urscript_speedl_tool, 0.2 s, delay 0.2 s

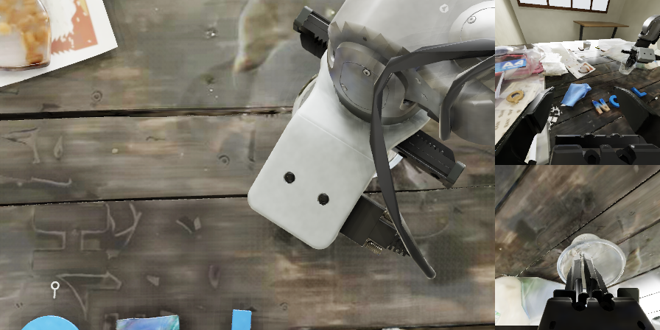R 66 679 179, 1 100 0, -82 1 57, 4. L -271 558 26, 37 25 90, 93 -8 -36, 82. Camera 704, -1 97 23, 100 1 0

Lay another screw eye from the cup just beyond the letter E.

speedl(in_tool([0.000, 0.000, 0.000, 0.00, 0.00, 0.00]), a=5) # right
rq_move(255) # right
speedl(in_tool([0.000, 0.000, 0.000, 0.00, 0.00, 0.00]), a=5) # left
rq_move(0) # left
